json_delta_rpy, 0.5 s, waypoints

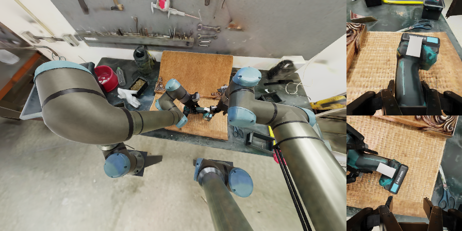R 349 -238 191, 0 -7 -100, 12 -99 7, 60. L 417 -128 89, -7 -62 -78, -100 9 2, 52. Camera 84 -10 765, 37 9 -92, 11 -99 -5

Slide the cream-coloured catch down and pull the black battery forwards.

{"right": {"position": {"x": 0.9, "y": 35.8, "z": -61.1}, "rotation": {"roll": -0.2, "pitch": 0.1, "yaw": -3.3}}, "left": {"position": {"x": 2.3, "y": -0.6, "z": -33.4}, "rotation": {"roll": 0.0, "pitch": -0.1, "yaw": 5.7}, "grip": 0.14}}
